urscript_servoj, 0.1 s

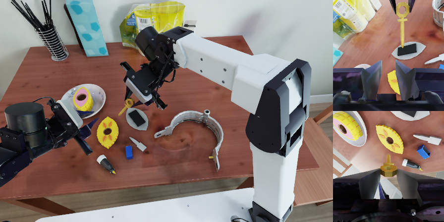R joints 32 116 106 -58 -31 -100, 336 31 182, -3 62 -79, -65 -61 -45, 26. L joints -25 60 31 0 10 40, 299 142 170, 72 -50 -49, -70 -52 -49, 20. Camera -35 -37 623, 59 -6 -80, -11 -99 0
servoj([0.5634, 2.0242, 1.8414, -1.0044, -0.5347, -1.7431]) # right
rq_move(180) # right
servoj([-0.4386, 1.0481, 0.5451, -0.0039, 0.1807, 0.7043]) # left
rq_move(196) # left

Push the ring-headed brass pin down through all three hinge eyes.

servoj([0.5209, 2.0202, 1.8753, -1.1447, -0.4894, -1.8997]) # right
rq_move(255) # right
servoj([-0.4337, 1.0433, 0.5412, -0.0077, 0.1977, 0.7141]) # left
rq_move(197) # left
